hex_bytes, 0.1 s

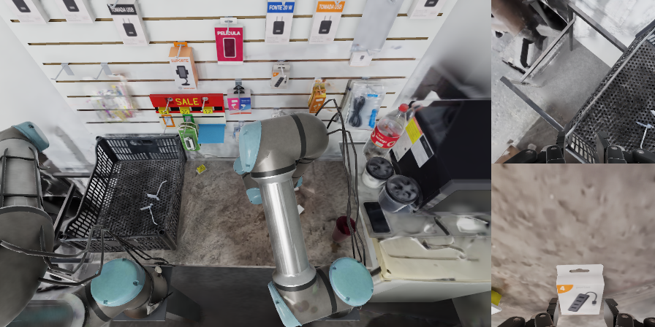R 170 1113 621, 61 78 15, -23 -1 97, 52. L -710 742 398, -6 100 7, 77 0 64, 37. Camera 1162, 0 83 55, 100 0 0

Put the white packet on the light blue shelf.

7FC7FF803809805801689800800800800800800961
